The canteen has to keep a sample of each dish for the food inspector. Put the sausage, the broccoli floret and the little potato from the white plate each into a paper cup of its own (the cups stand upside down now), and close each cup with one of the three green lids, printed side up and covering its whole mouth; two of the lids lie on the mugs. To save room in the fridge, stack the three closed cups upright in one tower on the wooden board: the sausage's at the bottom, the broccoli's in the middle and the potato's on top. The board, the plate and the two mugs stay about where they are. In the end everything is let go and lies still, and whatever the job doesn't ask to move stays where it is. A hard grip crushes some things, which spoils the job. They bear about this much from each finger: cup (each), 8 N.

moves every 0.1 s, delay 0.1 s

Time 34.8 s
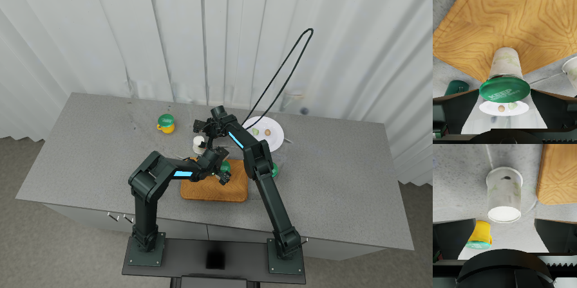C559 R481767412441580511483501401085 L505761377538581544425499567082

hold
hold
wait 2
R496507501 L500503500
R492514502 L499505500501500500500
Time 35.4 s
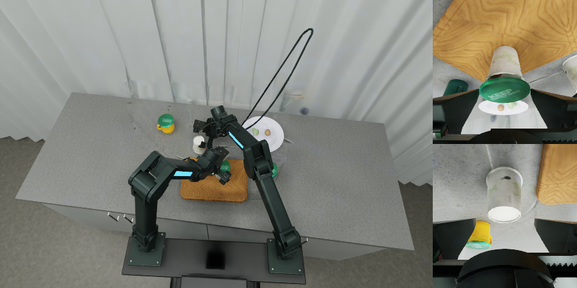C559 R480766412441580511483501401085 L505761378538581545425499566082

R493514502 L499505500
R496518500498500499493 L499505500
R499516501499501499493 L500505500
R499517500499501499495 L499505500
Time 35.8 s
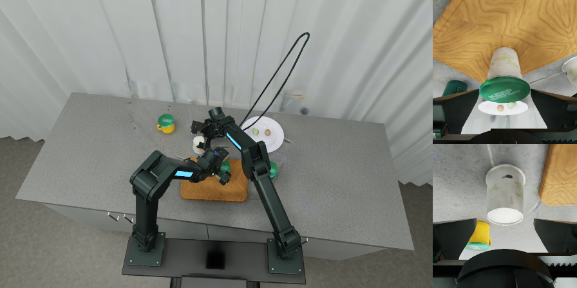C559 R478770413441580511484502401079 L505763378539580546425498566082

R500514500 L499503500
R501514500498501499490 L499502500
R501513500499501499490 L499502499
R502514500499501499494 L499503499
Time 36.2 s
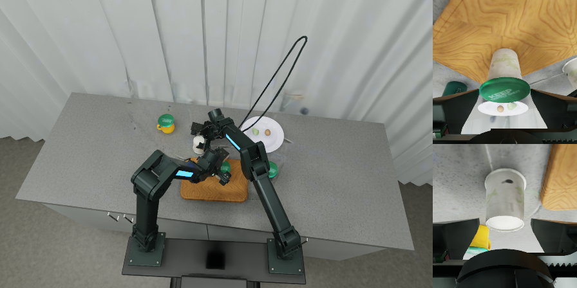C559 R477773413441580511484502401072 L505763378539580546425498566082

R502515500 L499503499
R502516499 L499503499
R502513499
R502509499
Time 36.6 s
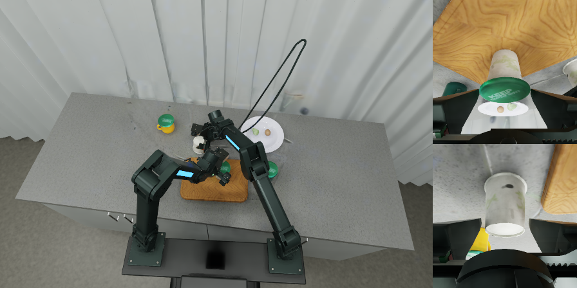C559 R477775413441580511484502401069 L505764378539580546425498566082

R502508499
R503508499
R502508499
R502507500
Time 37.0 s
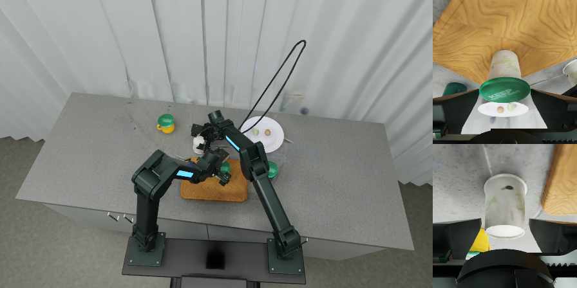C559 R477776413441580511484502401069 L505764378539580546425498566082

R502506500
R502503500
R502501501
hold
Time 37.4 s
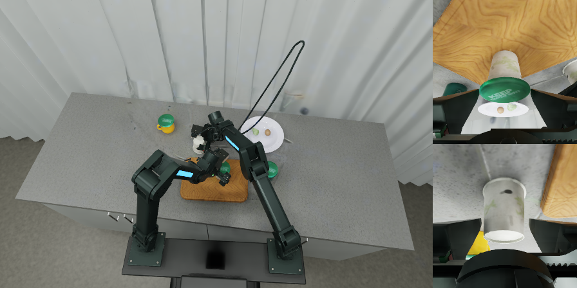C559 R477777413441580511484501401069 L505764378538580546425498566082

R501501500499501500487 L500500501500500500514
R500500500499501500487
R500500500500500500492
hold
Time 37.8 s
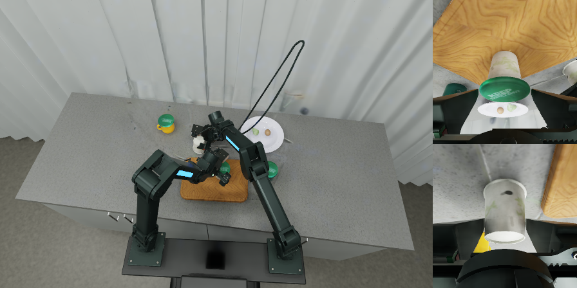C559 R478777413441580511483501401058 L504764378538580546425498566085

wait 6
R500492500
R500483500
R504478498495505504500 L500500499
R506475499491510509500
R512477499487513513500 L493494492
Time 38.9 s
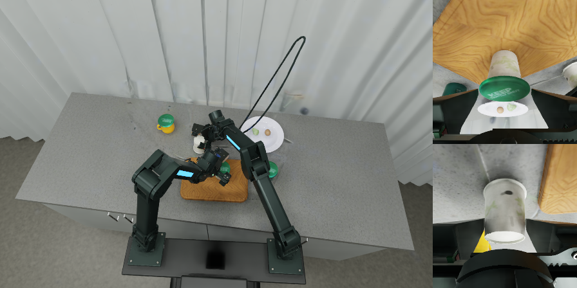C559 R479773412440579510478495402058 L505764378538580546425498566085

R516481498486514514500 L487489485
R517481497486515514500 L487487488496497494500
R515479498487514514500 L489488494492494488500
R513478498487514515500 L492490504488492484500
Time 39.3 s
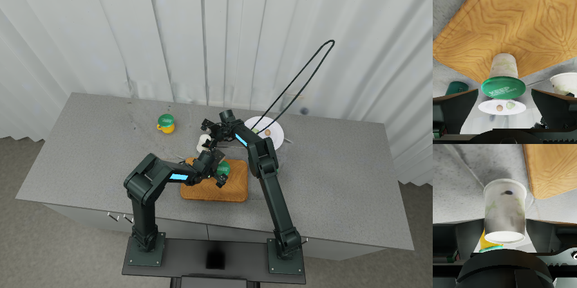C559 R486768410430571508463474411058 L500760375541580544423505563085

R513479497487514515500 L496490510487492482500
R512480498487514514500 L498489514487491481500
R511479498487514514500 L499489513487491481500
R511478498487514514500 L499490513487492482500
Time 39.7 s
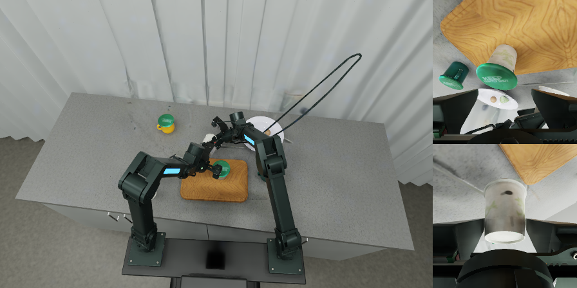C559 R491764409423562510454456423058 L497757380552576539420528553085

R511478498487514514500 L498490513487492482500
R510479499488514514500 L498490514487492482500
R510479499488514514500 L498489514487492481500
R509479499487514514500 L498488514487492481500
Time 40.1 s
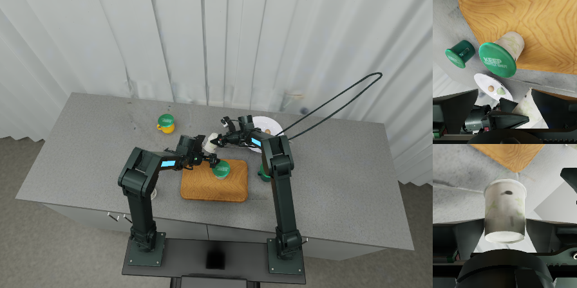C559 R496758407416551516450435444058 L495754387565568533424555535085

R509478500487514514500 L499488515488491481500
R508478500488514514500 L499487516488491481500
R507478499488514514500 L498487516488492481500
R506478499488514514500 L498487517488492481500
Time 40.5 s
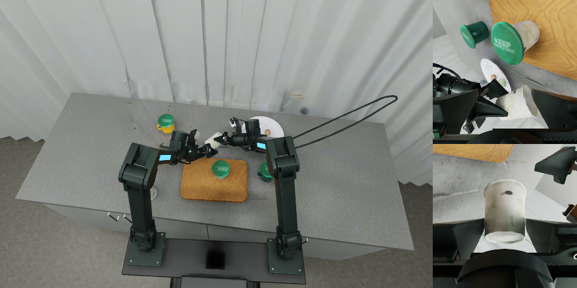C559 R499754406412542523452421463058 L494751392574559532434573519085

R506478500488514514500 L498487516488492481500
R506478500488515514500 L498487516488492481500
R506479500488515514500 L497486517488491481500
R505479502488515513500 L497486517488491481500
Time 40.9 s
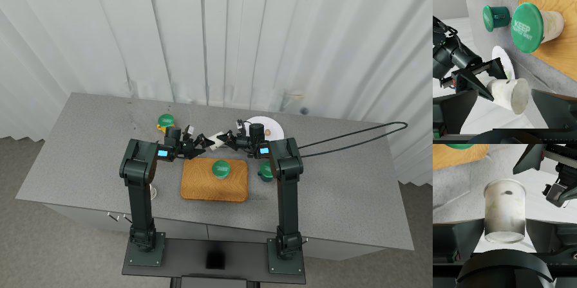C559 R502748405412532534463408489058 L492747399583545534453588497085

R505479502488515513500 L498486517488492481500
R504480502488515512500 L498487516489492482500
R502482501490513511500 L498488514491493485500
R501484501493510509500 L498489512492495488500
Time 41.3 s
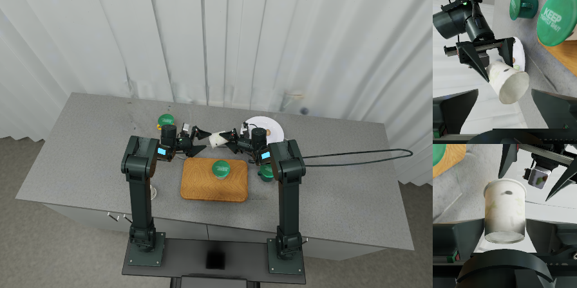C559 R503744405414527544474404508058 L491745404587534537472594481085

R500488502497506506500 L499493506496497492500
R500488502497506505500 L499495505496497493500
R500488501496507506500 L499496505495497492500
R501487500495508506500 L499495506494496490500
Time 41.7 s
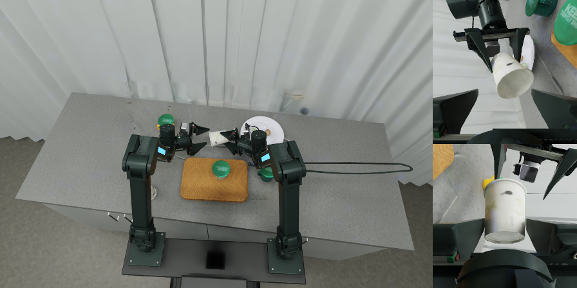C559 R504742405416524549484403519058 L490743408588527540484595472085

R501486501495508506500 L499494506494496491500
R500486502493510509500 L500495503496497492500
R500487501490513511500 L499498501496498493500
R500489501493510508500 L499500500497499496500
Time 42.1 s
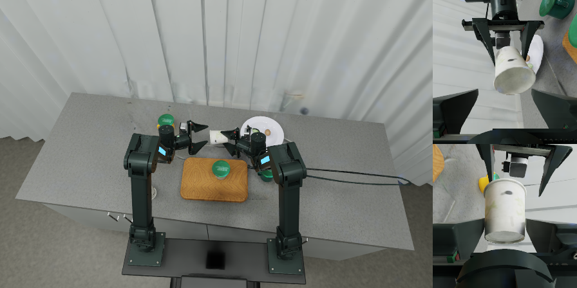C559 R504740404420522556495405531058 L490741409588520543495594466085

R501489503498505504500
R501492503501502502500
R501493502
R501493502
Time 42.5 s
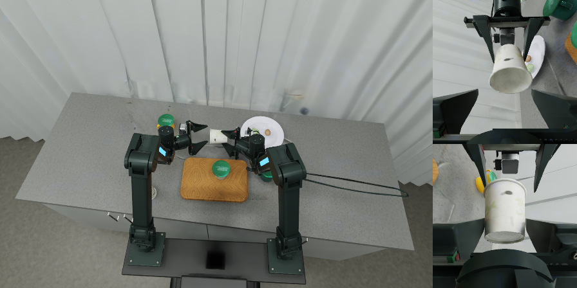C559 R504739405421521558500406534058 L489741410588520543496593464085

R501494502
R501495502
R501496501
R500498501
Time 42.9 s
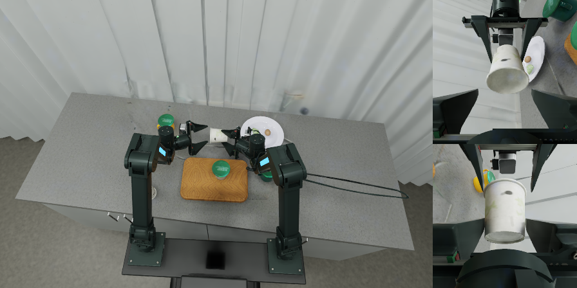C559 R504737405422520559500405533058 L489741409588520543496593464085

hold
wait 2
L505500500500500500493
L509500499500500499493
L510501500500499499495
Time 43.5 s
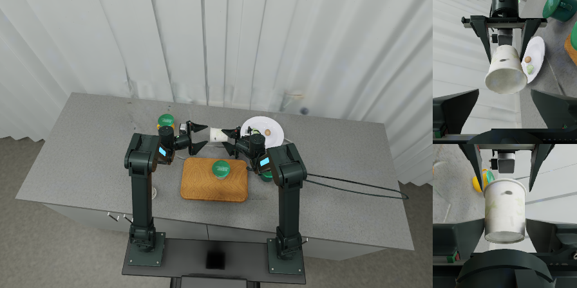C559 R504737405422520559500405532058 L490741409588519543497593465079

L507502500
L506502501
L506502501
L508501501
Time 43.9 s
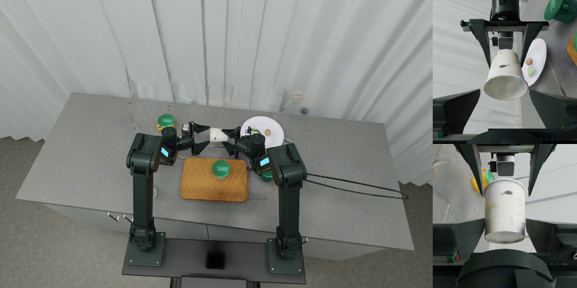C559 R504737405422520559501405532058 L493741409588519543498594465079

L508501501
L505501501
L502501502
L500501502
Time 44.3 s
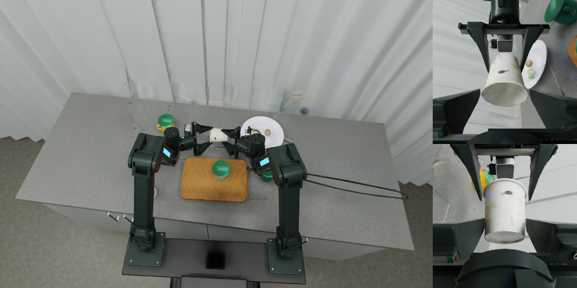C559 R504737405422520559501405532058 L495741408589519543497593465079

L500501502
L500501502
L500501502
hold
L501501501500500500490
L501500500500500500490
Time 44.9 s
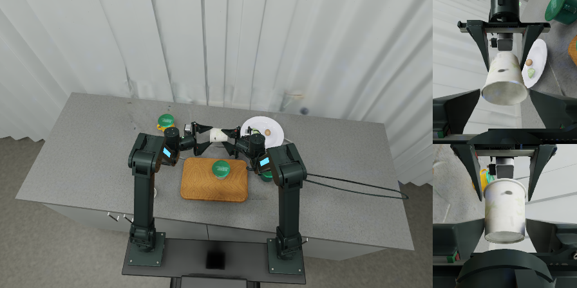C559 R504737405422520559501405532058 L495742409588519543497593465075

L500500500500500500494
hold
hold
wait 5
R500500500500500500518
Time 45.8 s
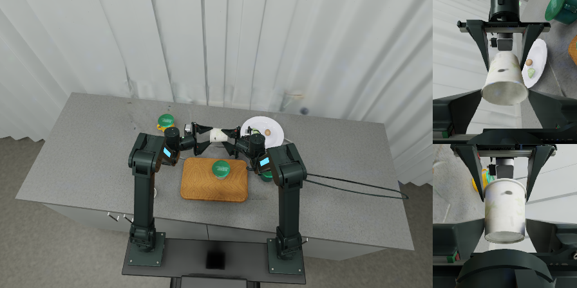C559 R504737405422520559501405532058 L495742409588519543497593465071

R500500500500500500518
R500500500500500500511
hold
hold
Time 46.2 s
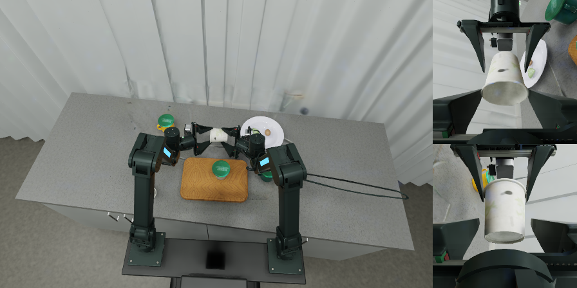C559 R504737405422520559501405532074 L495742409588519543497593464071

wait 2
R512500499 L496500500
R524500499 L492500500
R529503501502497493500 L492500498505505504500
R526503503504493486500 L495500496510509507500
R520509506504490481495 L501499492513513510500
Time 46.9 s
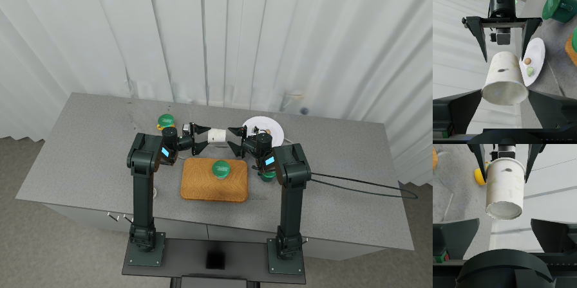C559 R513738407423524558494405531075 L493742409589520540493595469071

R518515508504489480495 L504500490515514511500
R517520509504489479492 L506501488515515511500
R517522509503489479495 L506502487515515511500
R518523509503489479492 L506502487515515511500
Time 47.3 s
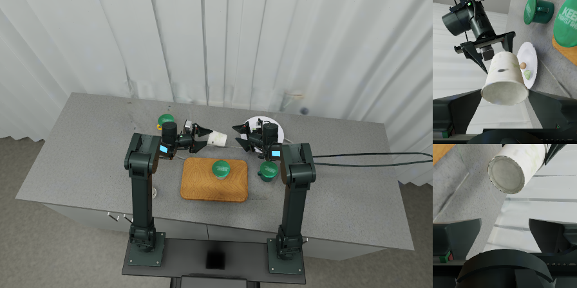C559 R520743411424541551467409524066 L494742405592526529476596488071

R519522509503489479495 L507501486516515511500
R520522510503489478487 L507502486515515511500
R520523510503490478490 L507502486515515510500
R520523510503490479494 L506501486515515510500
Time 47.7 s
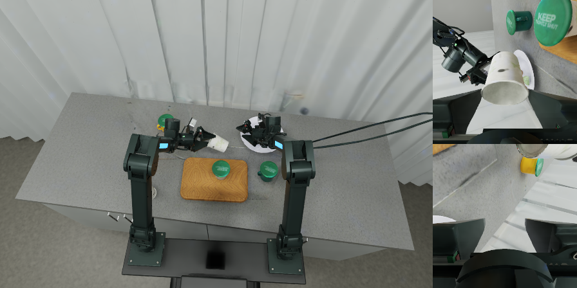C559 R526750416431557544442419514052 L497742401592534518464593511071

R520523510503490479500 L506501486515515510500
R521521510503490479500 L506501487515515511500
R521521510502490479500 L505502487515514511500
R521521510502490479500 L504502487515514511500
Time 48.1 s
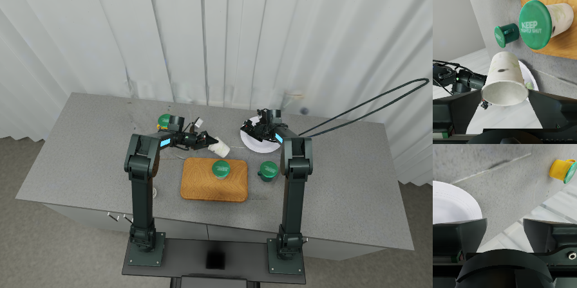C559 R532757421442571540423436502051 L500742397590543508457583534071

R521522510502490479500 L505502487515515511500
R521521510502490479500 L505501488515515511500
R521520510502490479500 L505501487515515511500
R521520510502490479500 L505501487515515511500
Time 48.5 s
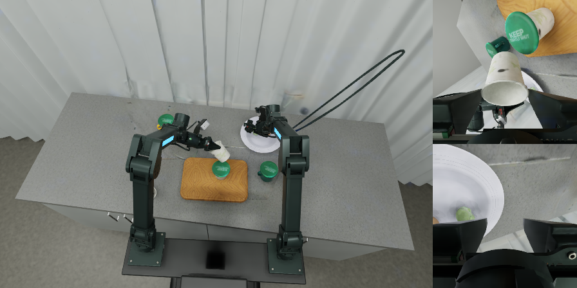C559 R540764426458583537410458490051 L502742392584554502455569557071

R521520511502489479500 L504501488514514511500
R521520511502489479500 L504501488514514511500
R520520510502490480500 L504500488514514510500
R512514505501493487500 L503499492509510507500
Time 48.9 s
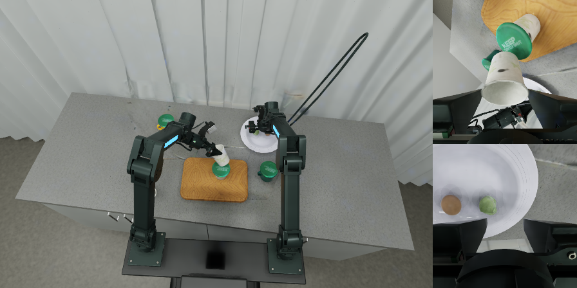C559 R546770431473589537404480479051 L504743388578563499458554573071

R508511502501493487500 L503499493509510507500
R507509503502492484500 L503500491511511508500
R505507502501494488500 L504500489513513510500
R503505500500497495500 L506500487514514510500
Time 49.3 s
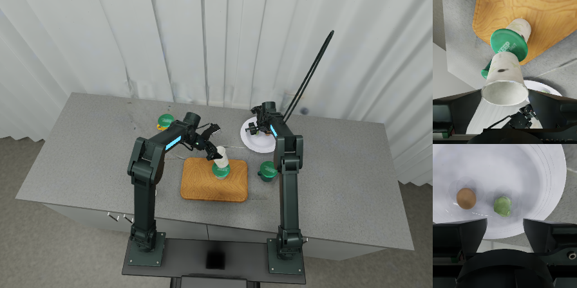C559 R550774433486592537404498470051 L505743386571571498463538585071

R502503499 L504501487513514511500
R502502499 L503501489512513510500
R501502499 L501500492508509507500
R501503498 L501501493507508506500
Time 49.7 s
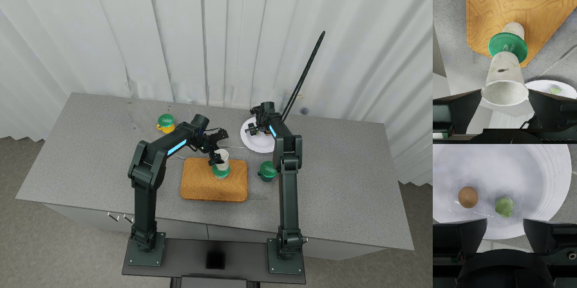C559 R550774433488592538405500469051 L507743381562579500475520595071

R501503498 L502501492507509507500
R501502498 L502500491508509507500
R500502498 L502499491510511508500
L502499493512513509500
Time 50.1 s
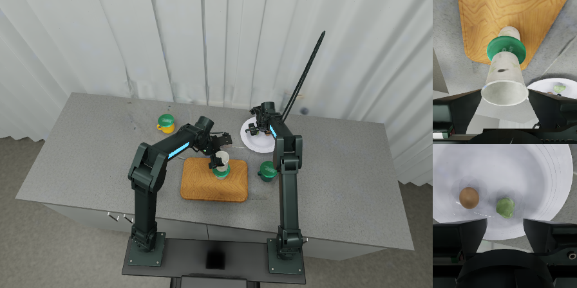C559 R551775433488592537405500469051 L509744378554584503486506599071

L501500496508509507500
L499500497503504503500
L499500498
L499499498
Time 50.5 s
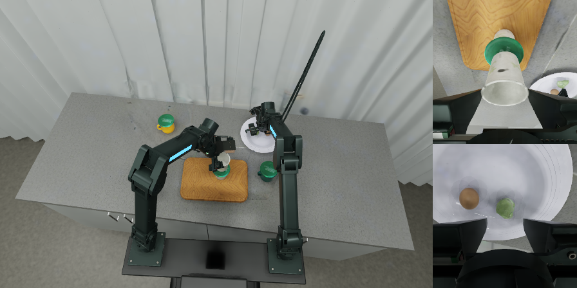C559 R551775433488592537405500469051 L509744377550586505494497600071

L499499499
L500498499
L500499498
hold
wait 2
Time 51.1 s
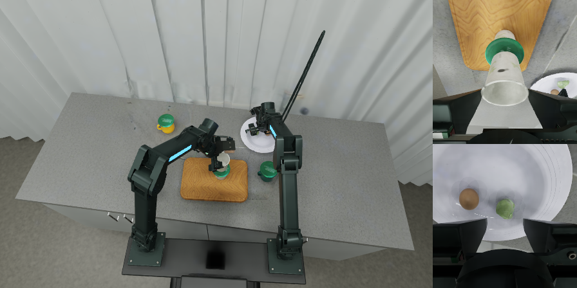C559 R551775433488592537405500469051 L509744377550587505494498600071

hold
R499507504 L501503500
R498513507 L501505500500499500500
R497515508 L501506500
R498508507 L500506500
R499504505500500499491 L500506501
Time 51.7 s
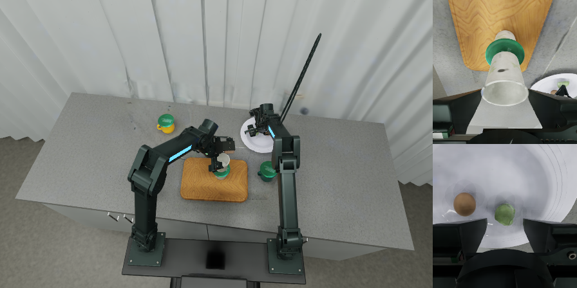C559 R550780434488593536405500469051 L509745377550586505493498600071

R500504503501500499491 L500506501
R500507501500500499494 L501506500
R501507502 L500506500
R501507503 L500506500
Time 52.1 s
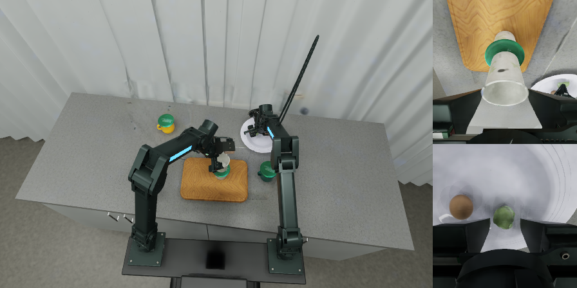C559 R550783434488593535405499468042 L509746377550586506493497600071

R501505503 L500506501
R501502504 L500505501
R501499504 L500504500
R501499503 L500503500
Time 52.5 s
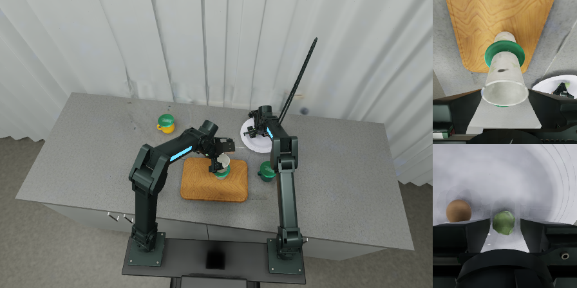C559 R550785434488593535405499468042 L509747377550586506493498600071

R501498503 L500502500
R501498503 L500502500
R501498503 L500502500
R501498503
R501498502
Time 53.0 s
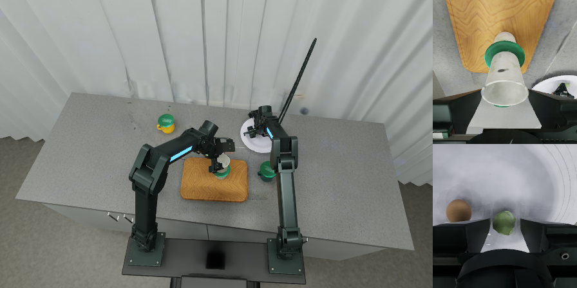C559 R550785435488593536405500469042 L509747377550586505493498600071

hold
hold
R501500500500500500483 L500500500500500500515
R500500500500500500483 L500500500499500500515
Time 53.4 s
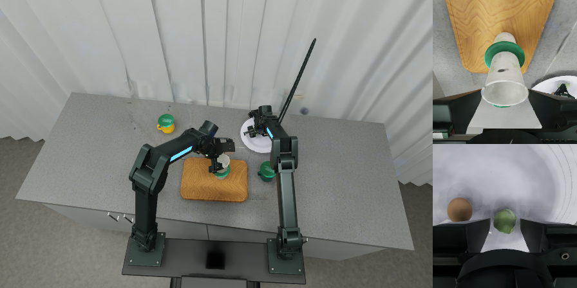C559 R550785435488593536405500469039 L509747377550587506493498600074

R500500500500500500490 L500500500500500500510
R500500500500500500493
R500500500500500500493
R500500500500500500493
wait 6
R500490500 L498491500
R500480499 L496482500
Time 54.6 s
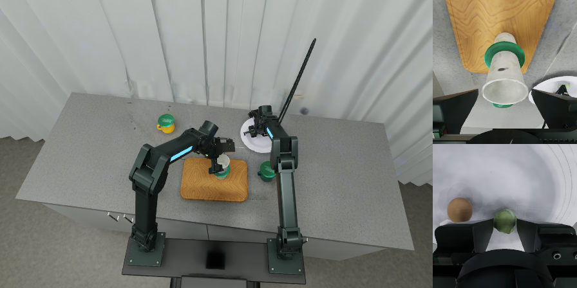C559 R550785435488593536405500469032 L508747377550587505493498600085

R494471491497501500490 L485484497499495500500
R488465485495501499490 L473492494499490501500
R481470476494501499504 L465504490499489501500
R479476470494501499500 L464508491500491500500
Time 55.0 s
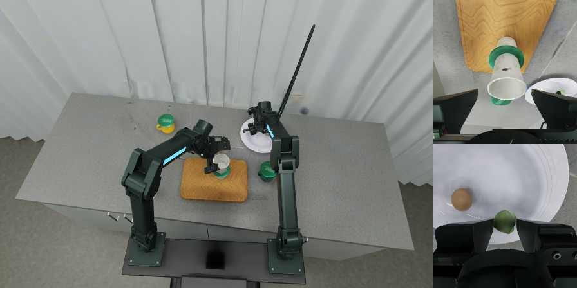C559 R546774431490594532405500468032 L500743375549587509484498599085

R481478470494502499490 L464510493501492500500
R487482480496502499490 L475506496501495500500
R487482480496502499504 L476506495501495499500
R485481475495503499500 L471508493501494499500
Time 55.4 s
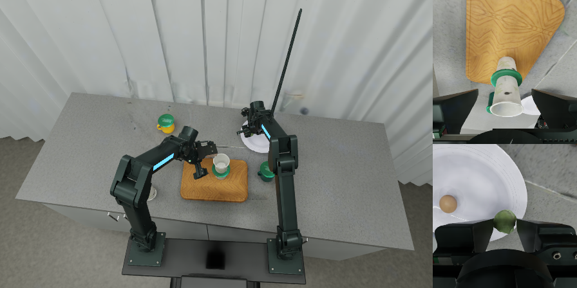C559 R540769423490596527405499468032 L490746372547587513476498597085

R481477471495502499490 L465510491500493499500
R485481480497502499490 L476506494501496499500
R487482479496502499504 L477505494501496499500
R486482475495503499500 L472506493501495499500
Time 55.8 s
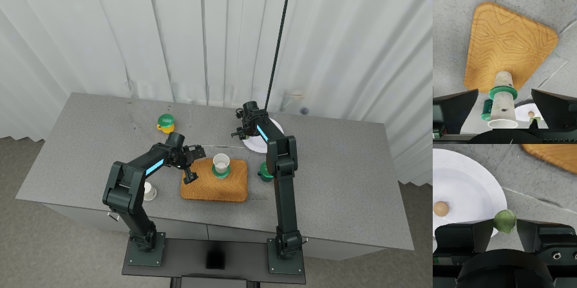C559 R533762414492597521405499470032 L477749369546587518467498594085

R481477470495502499490 L465509490500493499500
R485481478496502499490 L476506493501496499500
R487482478496502499504 L477506493501496499500
R487481475495503498500 L472507493501495499500
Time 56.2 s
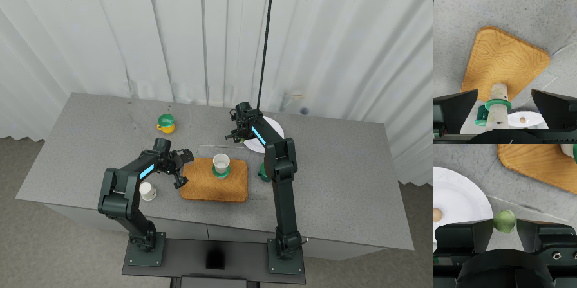C559 R527756405493599516404498471032 L466753367544587522459498591085

R482476471495502498490 L465509490500493499500
R487482477496502499490 L476506493501496499500
R488483477496502499504 L477506493501497499500
R488481474495503498500 L472507492501496499500
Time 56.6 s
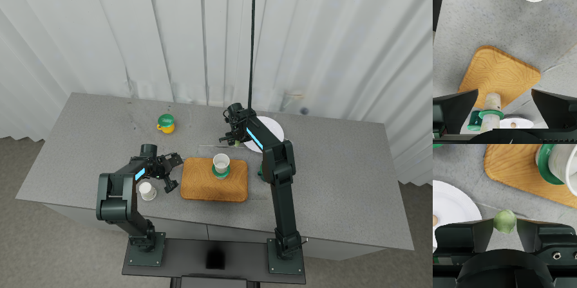C559 R520750398495599511404498472032 L454756364542587525452498587085

R483477470494502498490 L465509490501494500500
R486481477496502499490 L476506492501496499500
R488481478496503499504 L477506493501496499500
R487479475496503499500 L473507491501495499500
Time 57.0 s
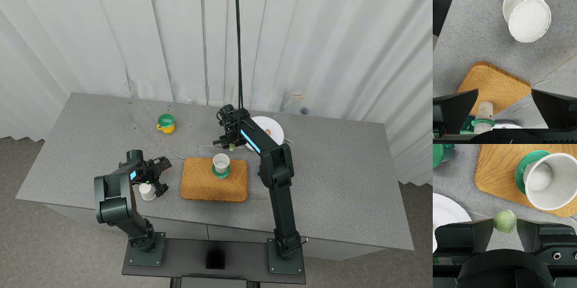C559 R514744389497600505404498473032 L442759361540587529444497583085

R483475470495502498490 L466509489500494499500
R487480478497502499490 L476507492500496499500
R491485481496502499504 L479506492501497499500
R493488482496503498500 L480506492501497499500
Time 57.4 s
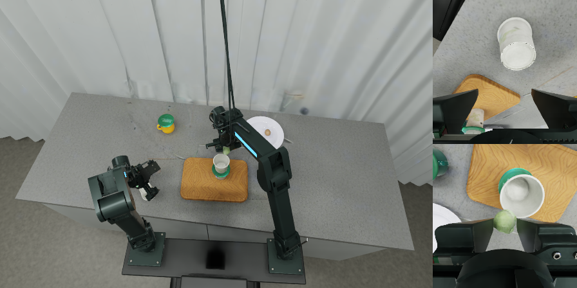C559 R508739382498600501404498473032 L432762359537587532438497578085

R491489481496502499490 L479506492500496499500
R493491483496502499490 L484505494500497499500
R495492487497502499504 L487503495
R496492489 L490502496501499498500
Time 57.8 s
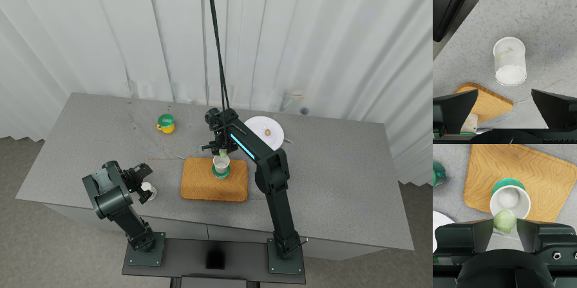C559 R504736376499600497403498474032 L423764356534588534433497575085

R498495492498501499490 L494501498
R500499494 L497501498501499498500
R501502496498501500504 L497500498501498499500
R500506495 L495501498500497499500
